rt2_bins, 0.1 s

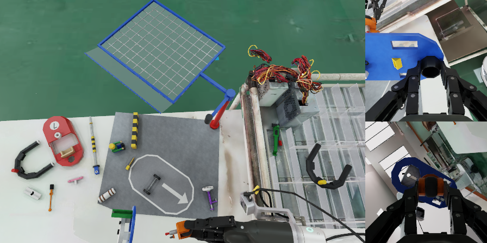R 385 -20 302, 4 98 -22, -54 -16 -83, 36. L 254 160 279, 9 -85 -52, -90 16 -40, 29. Camera 447 23 918, 34 -3 -94, 3 -100 4

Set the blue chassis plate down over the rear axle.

0 128 137 125 130 142 127 255 127 122 121 122 118 132 255
